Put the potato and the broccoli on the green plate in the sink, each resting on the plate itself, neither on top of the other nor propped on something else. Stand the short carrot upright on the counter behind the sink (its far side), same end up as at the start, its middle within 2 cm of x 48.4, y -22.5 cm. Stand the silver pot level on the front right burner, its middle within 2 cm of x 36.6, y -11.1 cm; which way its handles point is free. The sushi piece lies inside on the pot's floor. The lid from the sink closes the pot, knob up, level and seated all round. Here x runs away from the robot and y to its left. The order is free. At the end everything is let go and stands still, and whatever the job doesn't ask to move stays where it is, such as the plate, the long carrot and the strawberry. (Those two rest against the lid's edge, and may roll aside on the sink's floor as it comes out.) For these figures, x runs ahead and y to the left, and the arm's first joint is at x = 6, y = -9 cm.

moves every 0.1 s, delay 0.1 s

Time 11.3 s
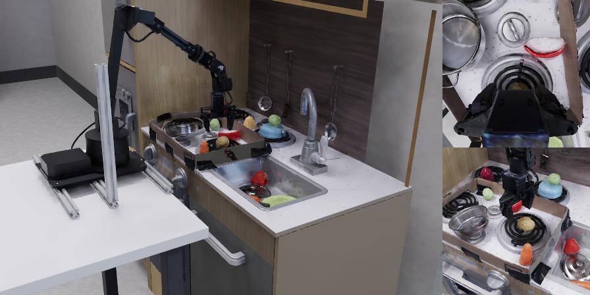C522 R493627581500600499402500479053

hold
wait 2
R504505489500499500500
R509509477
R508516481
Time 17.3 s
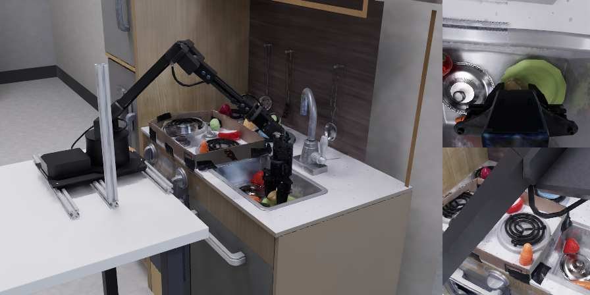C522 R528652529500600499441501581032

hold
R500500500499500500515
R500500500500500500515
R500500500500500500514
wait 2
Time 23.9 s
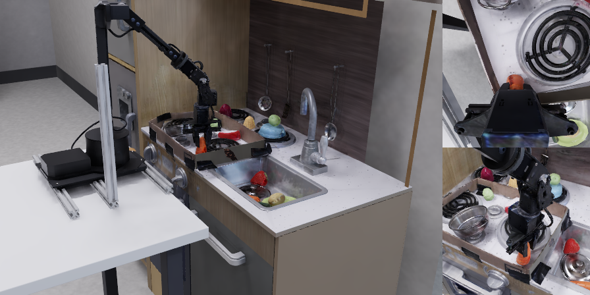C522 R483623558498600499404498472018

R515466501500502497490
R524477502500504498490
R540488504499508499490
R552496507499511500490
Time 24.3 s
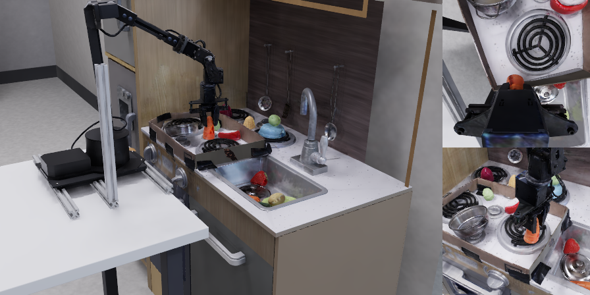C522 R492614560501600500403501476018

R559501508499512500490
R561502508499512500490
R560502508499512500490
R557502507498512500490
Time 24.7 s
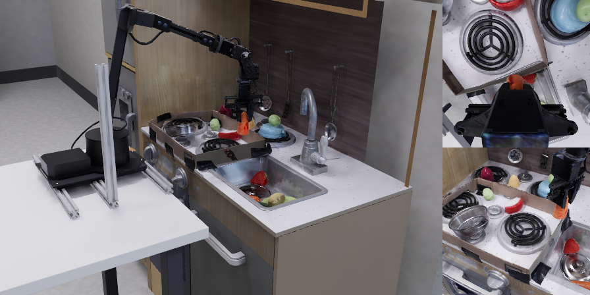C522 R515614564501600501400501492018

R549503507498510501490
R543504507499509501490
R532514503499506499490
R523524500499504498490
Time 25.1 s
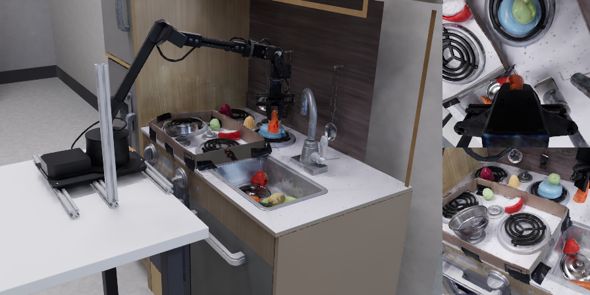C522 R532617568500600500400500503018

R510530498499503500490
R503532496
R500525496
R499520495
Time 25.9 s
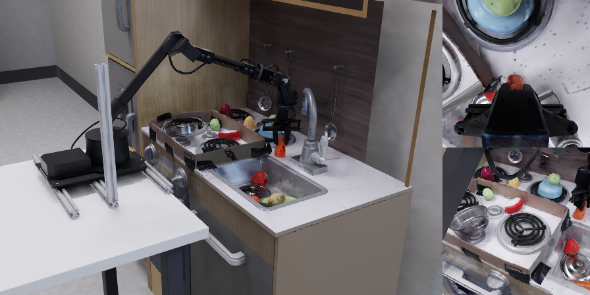C522 R534632568501600500400501505018

R501500497
R501500497
R501500497
R501500497
R501499498
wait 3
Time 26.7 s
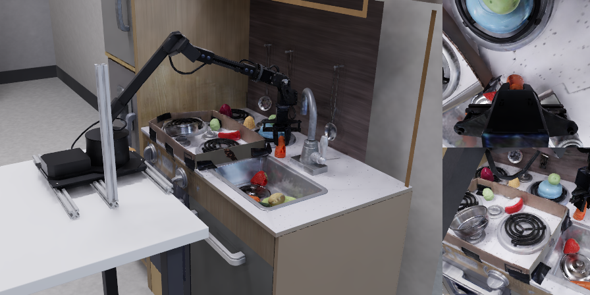C522 R534632567501600499400501505018

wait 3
R500501500500500500517
R500501500500500501517
R500500500500500500514
hold
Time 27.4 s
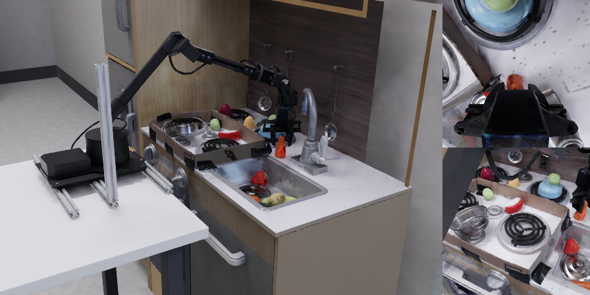C522 R534632567501600499400501506033

hold
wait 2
R501484500
R502469501
R495465506
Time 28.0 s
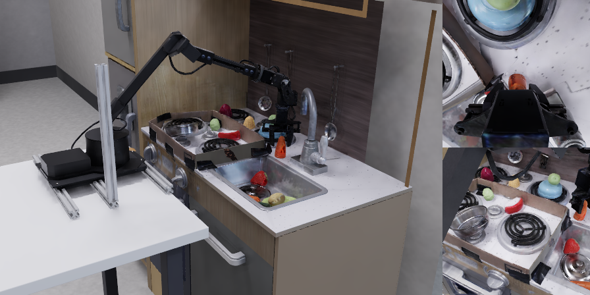C522 R533629567498600498400498505033

R488464511500499498500
R471477519496498496500
R459490524492499494500
R447494533491497493500
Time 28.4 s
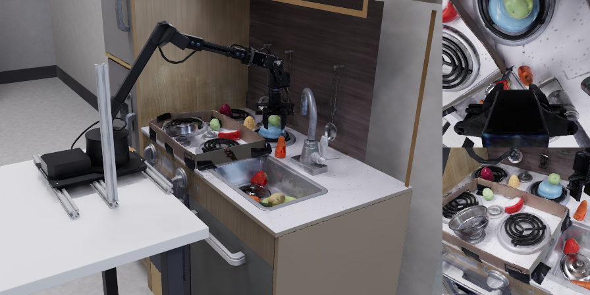C522 R525621570503600492400504509033

R443495534492496494500
R440496534492496495500
R440496534491496494500
R442497532491496495500
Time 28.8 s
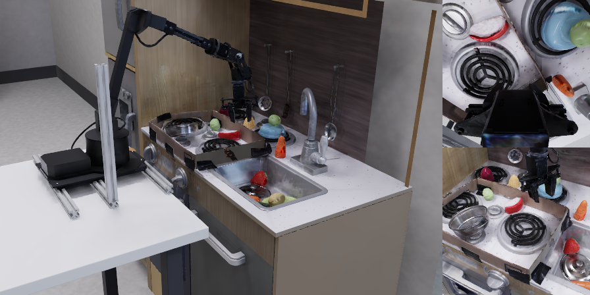C522 R500620583512597477401514507033

R443497531492496496500
R450497527493496497500
R456498523493496497500
R468506518495497497500
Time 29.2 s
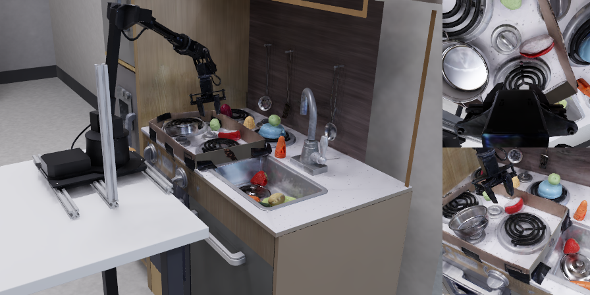C522 R484620591517593469402519505033

R477515513496497499500
R486515508497498500500
R494513503
R497508502
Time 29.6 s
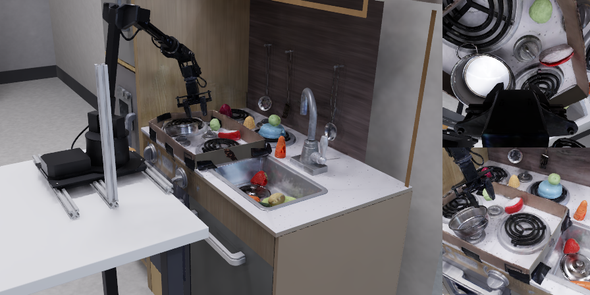C522 R478624595519592466402521503033

R498503501
R498501501
R499501501
hold
R499502501
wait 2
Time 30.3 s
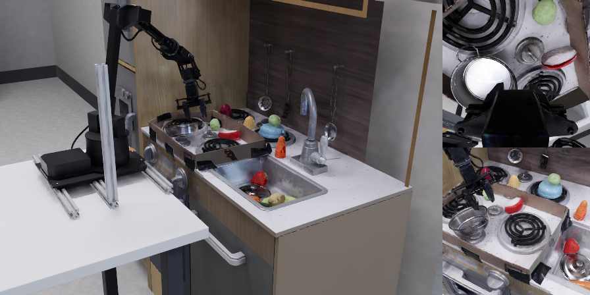C522 R478625595519592465402521502033

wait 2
R502505496
R505511493500501500500
R505513492
R504512493
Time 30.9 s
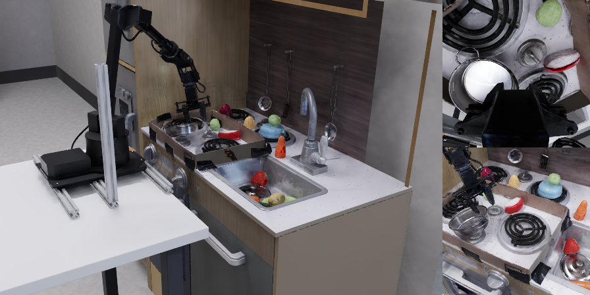C522 R478628594519592466402521501033

R503509494
R503507496
R501504497
R501501498
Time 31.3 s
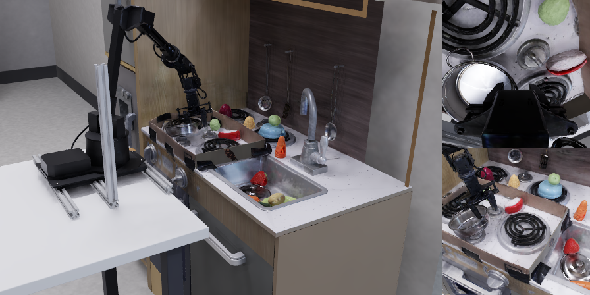C522 R479631593519592466402521501033

hold
R502500498
hold
hold
hold
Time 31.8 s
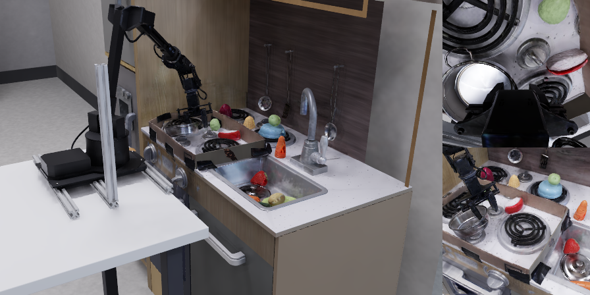C522 R479631593519592466402521502033

hold
hold
hold
R500500500500500500466
R500500500500500500466
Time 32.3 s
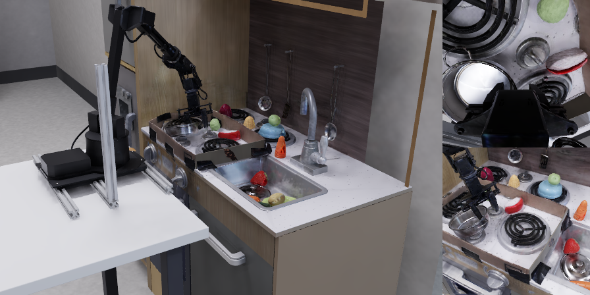C522 R479631593519592466402521502014

R500500500500500500480
R500500500500500500494
R500500500500500500494
R499501500500500500494
R500488501
R501475502502501500494
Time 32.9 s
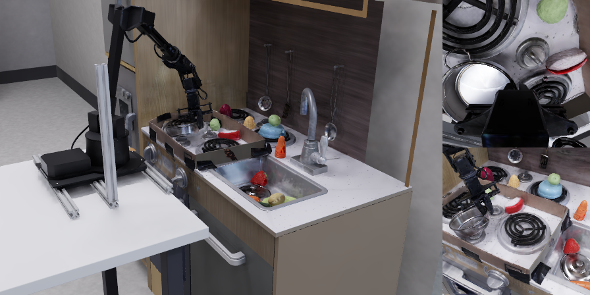C522 R479630593519592465402521502007

R508474499505501501494
R516477497509500501494
R528490484512502506494
R537500476515502509494
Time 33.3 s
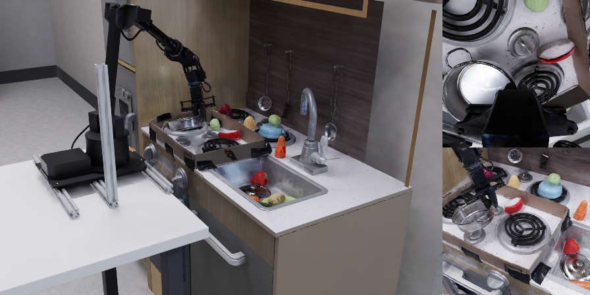C522 R485625588512596474401513502007

R543502470516504508494
R543501469515504507494
R536501473513504507494
R531501477511504507494
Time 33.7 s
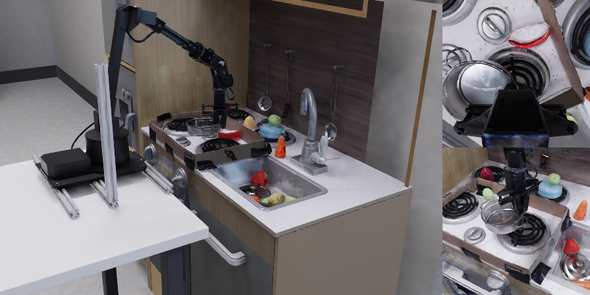C522 R498626578501600491400502506007

R523504485508502504494
R516510492505502502494
R507514497503501501494
R501515499
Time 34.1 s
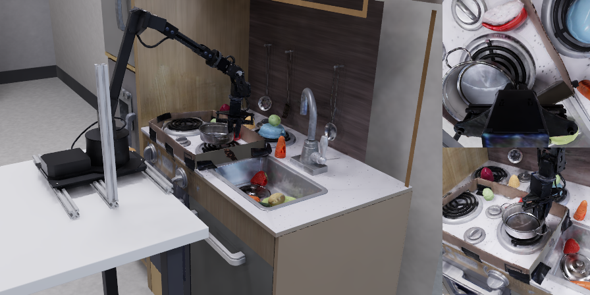C522 R504631573497600499400497508007

R499512501
R499508502
R500504502
R501501502
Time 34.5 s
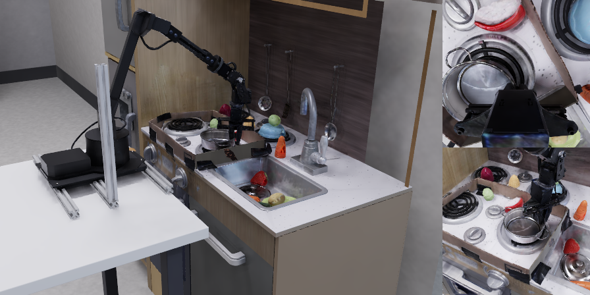C522 R504633573497600499400497508007

R501501502
R500502502
R500502502
R500502502
R500502502
R500501502
R499501502
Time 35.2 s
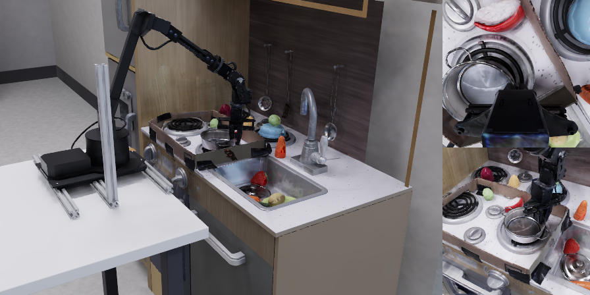C522 R504633573497600500400497508007

R500501501
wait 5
R500501500499500501540
R499501500499500501540
R498499500499500501530
R500495500500500500511
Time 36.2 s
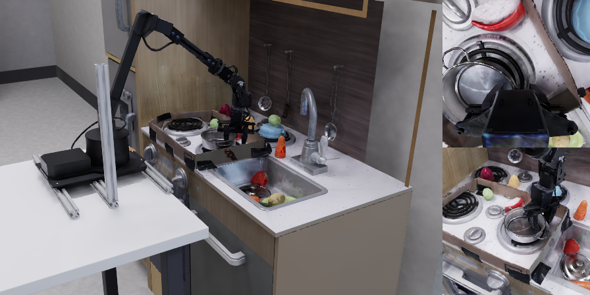C522 R504635573496600499400496508044

R500496500
R501497499
R501497501
R500498500
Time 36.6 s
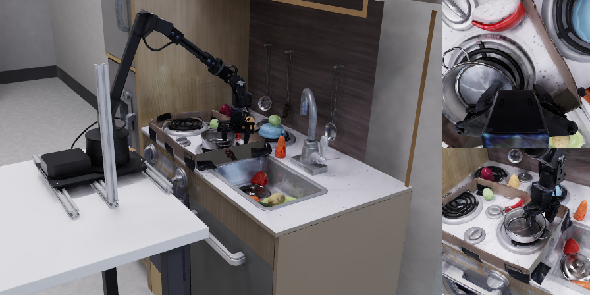C522 R504635573496600499400496508045

R501484501
R503469502501500498500
R503470508500502497500
R501477513499505497500
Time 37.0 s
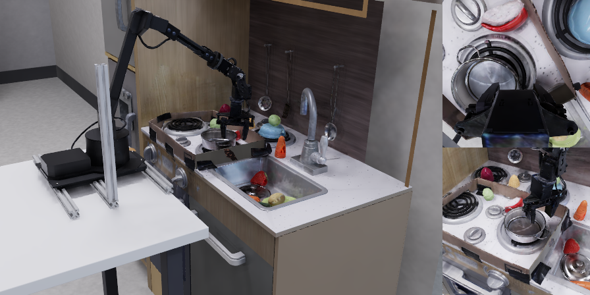C522 R504626574496600500400496509045

R500489513499512498500
R500494512499517498500
R500499515500523498500
R500503520500528498500
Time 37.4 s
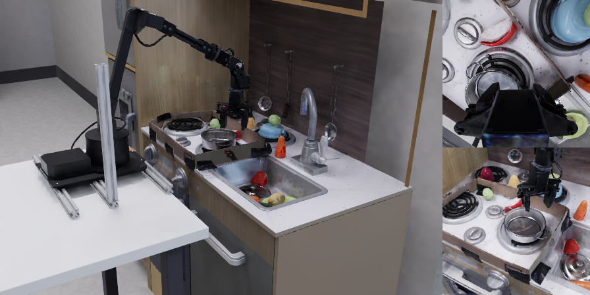C522 R503624578497600500407497535045

R498504524499531499500
R498502526499532498500
R496502525499531499500
R496502524498531499500
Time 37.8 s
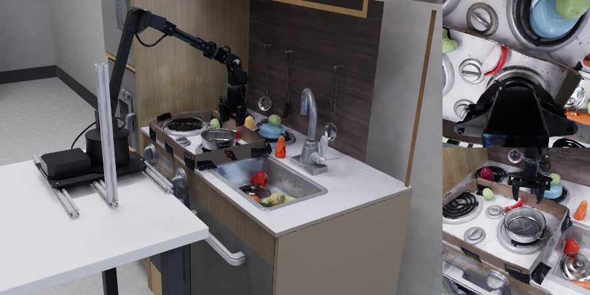C522 R502624589499600501440499580045

R497502521498527499500
R496504518499524499500
R497504511498522500500
R497506507498518500500
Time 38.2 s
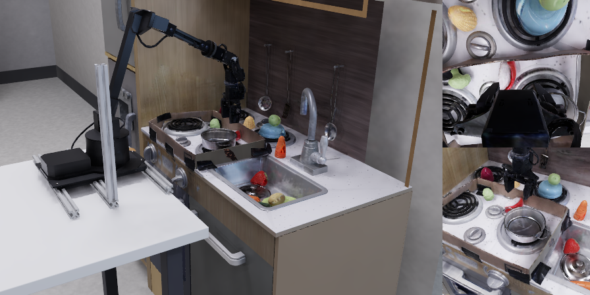C522 R501625595499600500472500596045

R499514509499510499500
R501521511
R502519509500499499500
R503514505501499499500
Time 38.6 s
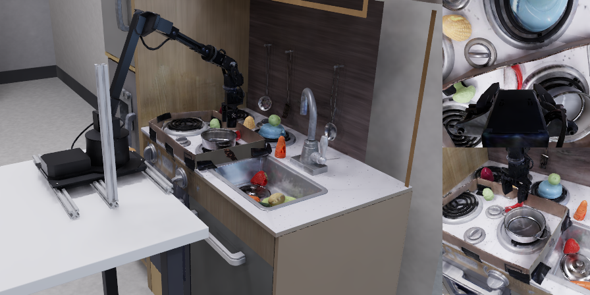C522 R500630597499600499478501597045

R503507503
R502503501
R501501501
R501501501
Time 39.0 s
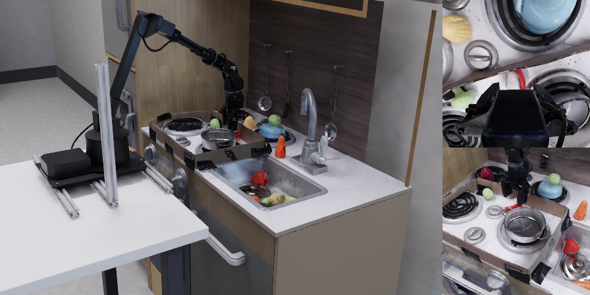C522 R501631598500600499478500597045

R501501501
R502502501
hold
hold
hold
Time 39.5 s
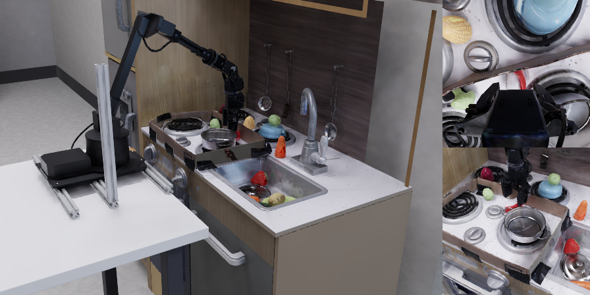C522 R501632598500600500478500597045

hold
R499507499
R497517498499501501500
R496517498
R496515497
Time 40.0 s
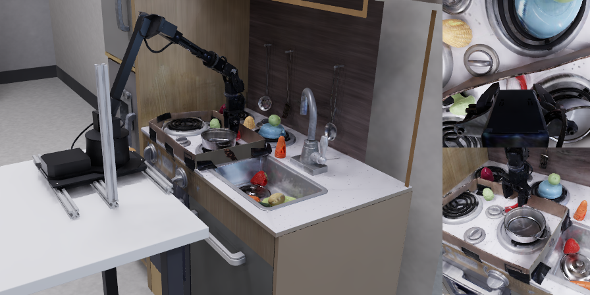C522 R502636598501600500478500597045

R497508499
R498503499
R497502499
R498502498
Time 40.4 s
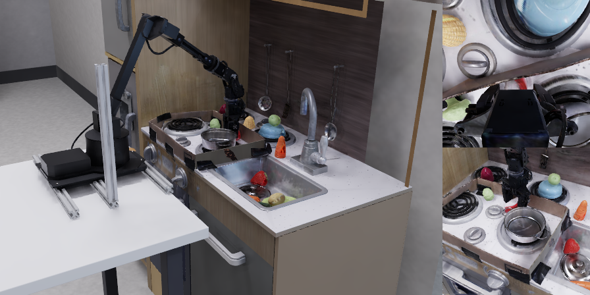C522 R502637598500600500478500597045

R498502498
R497502499
hold
hold
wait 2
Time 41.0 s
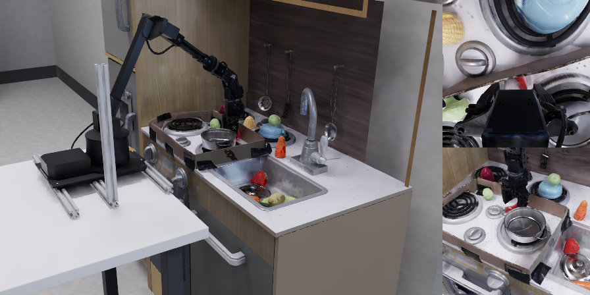C522 R501638598500600499478501598045

R500500500500499500460
R500499500500500499460
R500500500500500500468
R500500500500500500469
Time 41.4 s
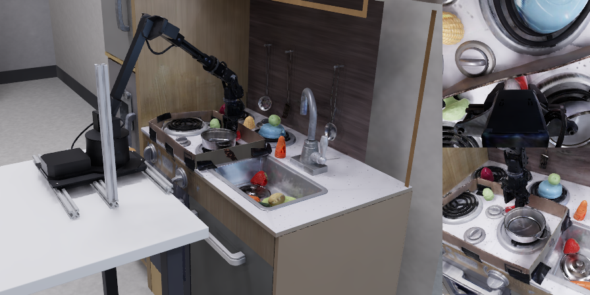C522 R501638598500600499478501598031

R501500500500499500469
R500500500500499500469
R502485499500500499490
R505471498500501499490
R505459498
R505453500
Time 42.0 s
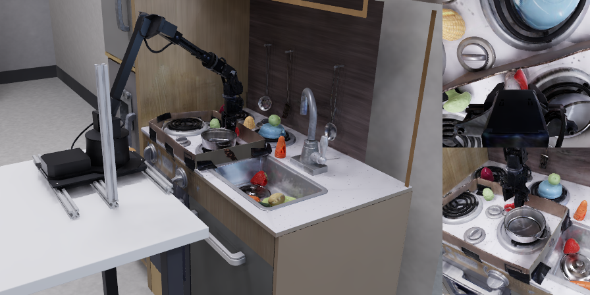C522 R500631597499600498478502598031

R499464487
R493477475500501499490
R489488461501502500490
R488493456
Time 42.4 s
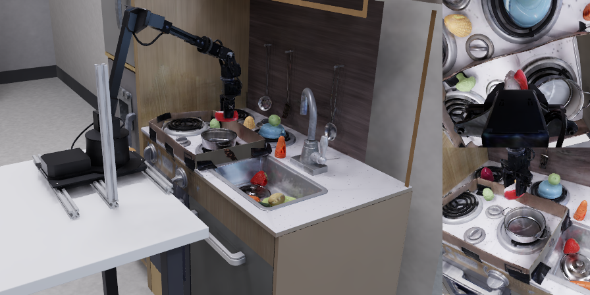C522 R497621590499600498478502598031

R490497459502502499490
R491499464502502498490
R494513477501502500490
R496524487
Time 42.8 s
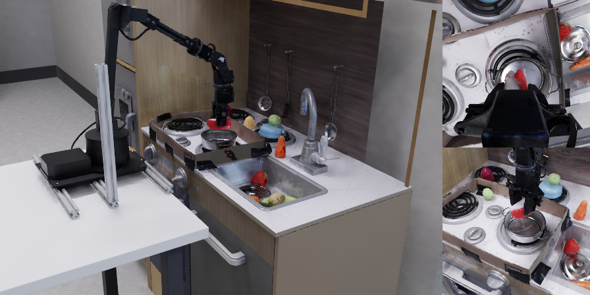C522 R494623576502600499479501598031

R498525495
R498522497
R500516499
R500512499
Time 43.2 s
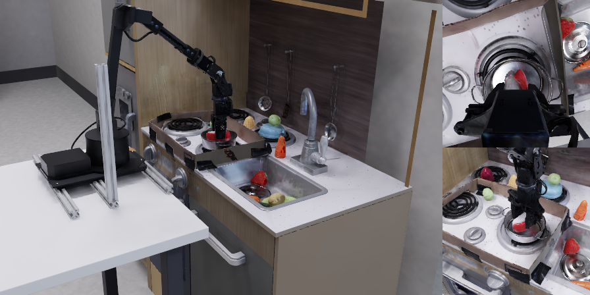C522 R493631575501600499479501598031

R499507499
R499503499
hold
hold
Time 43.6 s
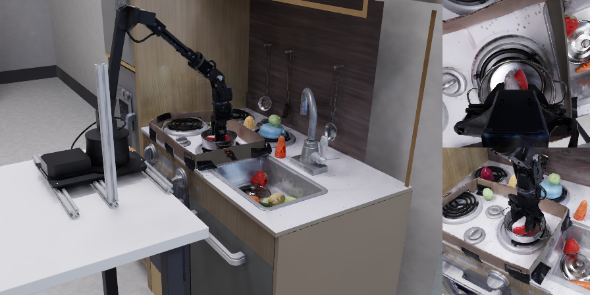C522 R493632575501600499479501598031

R501500499500500501514
R501500499500500500507
R500500500500500500506
hold
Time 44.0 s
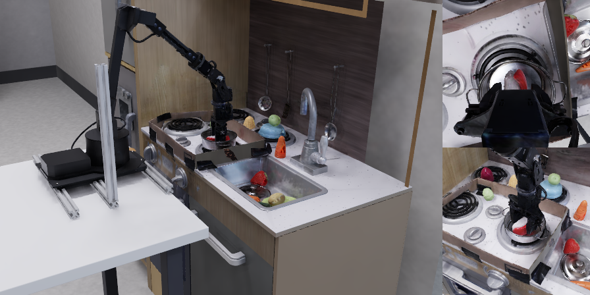C522 R493632575500600499479501598039

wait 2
R502485501
R502471502501500499500
R502470514501497498500
R500476525501494498500
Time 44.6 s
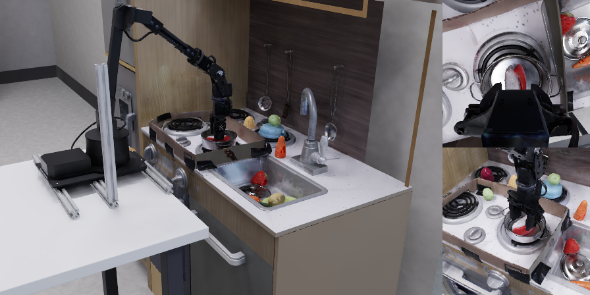C522 R493626575500600499479501598039

R498491540500488499500
R496502554498483500500
R494506562498481500500
R493508564499482501500
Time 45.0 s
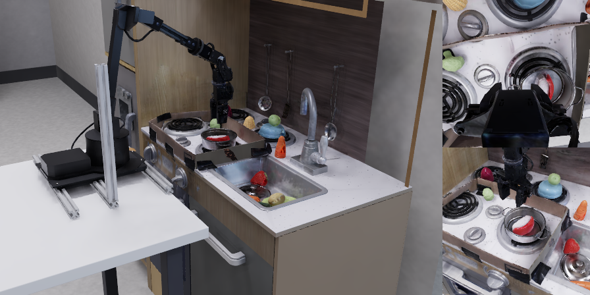C522 R493623594500600500460500592039

R494506559499484500500
R494506551499485500500
R494509538499488500500
R495513527499492500500
